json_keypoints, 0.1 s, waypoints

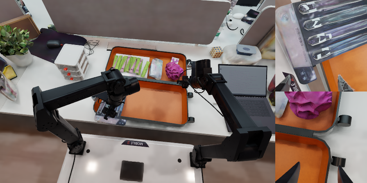R 360 -248 165, 56 4 -83, 6 -100 -1, 48. L 170 127 166, 7 16 -98, 95 -31 2, 53. Camera -139 -3 842, 52 4 -85, 10 -99 2
{"right": {"points": [293.3, -252.8, 264.4, 358.0, -213.7, 165.1, 362.3, -281.9, 164.6]}, "left": {"points": [161.5, 107.2, 284.0, 204.9, 115.6, 166.5, 135.1, 138.3, 165.3]}}

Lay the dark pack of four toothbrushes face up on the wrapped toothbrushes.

{"right": {"points": [248.2, -304.6, 268.8, 310.4, -261.8, 169.5, 318.7, -330.1, 169.1]}, "left": {"points": [161.4, 89.4, 281.5, 194.3, 101.3, 160.8, 120.2, 109.0, 164.4]}}
